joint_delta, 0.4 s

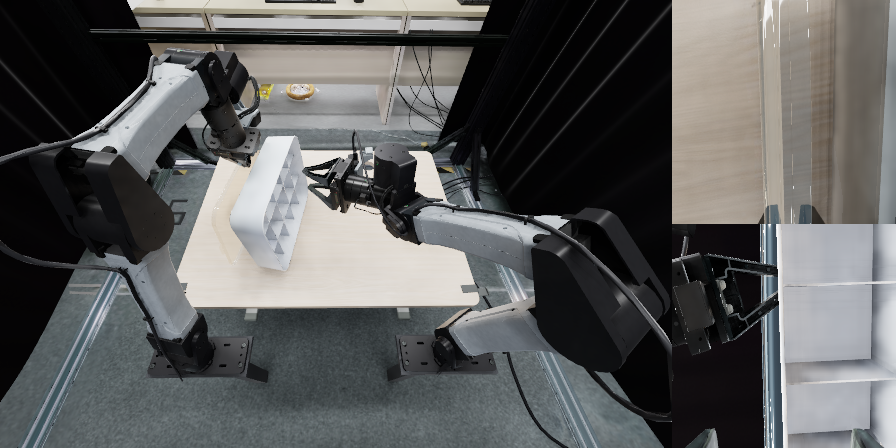R joints 31 82 42 29 -33 83, 312 26 248, 42 90 -15, -5 -14 -99, 45. L joints -12 110 112 -79 -3 -3, 401 195 216, 24 0 -97, -15 -99 -4, 8. Camera -83 -15 647, 57 -2 -82, -1 -100 1

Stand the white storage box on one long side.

R500500500500500500501 L501492494501499499492
